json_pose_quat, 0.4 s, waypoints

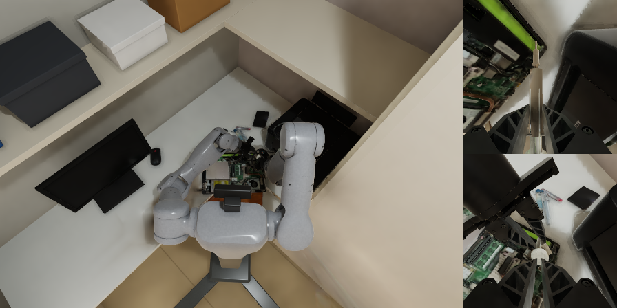R 394 -125 163, 63 22 -74, 48 -86 15, 4. L 434 -113 111, 4 -68 -73, 72 -49 50, 13. Camera -196 -3 1317, 47 2 -88, 4 -100 0
{"right": {"position": [0.394, -0.125, 0.163], "rotation": [0.021, -0.897, -0.262, -0.357], "gripper": 0.004}, "left": {"position": [0.434, -0.113, 0.111], "rotation": [0.346, 0.853, 0.370, -0.128], "gripper": 0.013}}

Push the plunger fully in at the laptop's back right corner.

{"right": {"position": [0.395, -0.165, 0.152], "rotation": [-0.007, -0.902, -0.251, -0.350], "gripper": 0.003}, "left": {"position": [0.438, -0.156, 0.101], "rotation": [0.357, 0.857, 0.344, -0.141], "gripper": 0.000}}
